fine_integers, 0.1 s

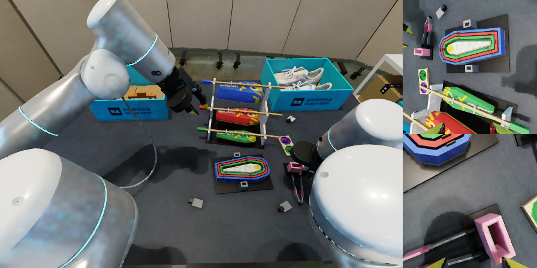R 459 -369 97, 20 -4 -98, 88 -43 20, 47. L 606 21 279, 0 -56 -83, -1 83 -56, 40. Camera 141 35 736, 61 -2 -79, -3 -100 0
45919,-36855,9655,25341,15966,2251,4687,60562,2118,27907,193,-29987,9255,4022

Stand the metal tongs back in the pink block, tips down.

45008,-36637,9447,27660,11482,3093,4796,60716,1463,27799,-80,-29959,9472,4046
